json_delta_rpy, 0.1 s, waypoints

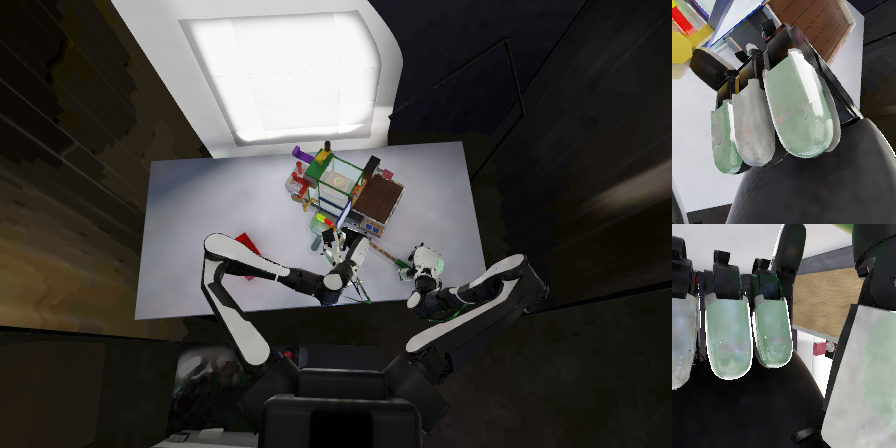R 297 -228 27, 45 66 -61, -82 57 0, 37, tips 44 108 75, 49 45 80, 24 79 11, 36 79 -5, 51 78 -21. L 340 29 179, 49 52 -70, 53 -82 -24, 15, tips 20 -96 66, 22 -53 69, 16 -78 7, 32 -76 -5, 50 -74 -17. Camera 6 18 1191, 35 0 -94, 1 -100 1

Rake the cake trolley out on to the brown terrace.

{"right": {"position": {"x": 6.5, "y": 12.6, "z": -8.0}, "rotation": {"roll": 1.1, "pitch": 0.2, "yaw": 0.3}, "grip": 0.46, "thumb": {"thumb_x": 0.2, "thumb_y": -1.6, "thumb_z": -0.4}, "index": {"index_x": 0.0, "index_y": 0.7, "index_z": -0.2}}, "left": {"position": {"x": -0.2, "y": 6.6, "z": 1.0}, "rotation": {"roll": 1.4, "pitch": -0.1, "yaw": 1.3}, "grip": 0.00, "thumb": {"thumb_x": 0.0, "thumb_y": -0.2, "thumb_z": 0.0}, "middle": {"middle_x": 0.0, "middle_y": 0.0, "middle_z": 0.1}, "ring": {"ring_x": 0.0, "ring_y": 0.0, "ring_z": 0.1}, "little": {"little_x": -0.1, "little_y": 0.0, "little_z": -0.1}}}
